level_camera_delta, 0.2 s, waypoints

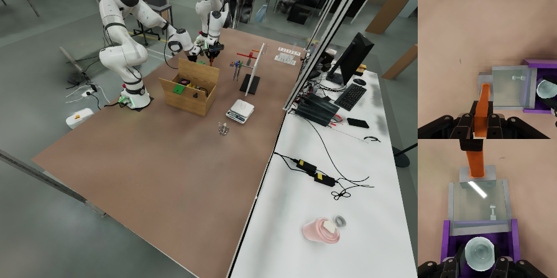R -40 837 1367, 36 93 12, 35 -1 -94, 43. L 73 759 1411, -3 99 12, -93 1 -36, 15. Camera 868, 5 81 59, 100 -7 0

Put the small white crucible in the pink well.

R495497496500500500460 L500500500500500500485
